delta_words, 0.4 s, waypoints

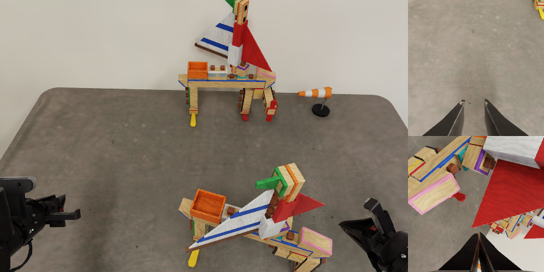R 246 441 179, -35 66 66, -51 -73 46, 0. L -307 535 270, 4 62 78, 100 -6 0, 19. Camera 716, 1 76 65, 100 -1 0

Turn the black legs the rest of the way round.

R right 20 up 5 away 13 tipaway 1 cw 5 L right 21 up 23 away 18 tipnear 2 cw 3 tipright 5 close 19
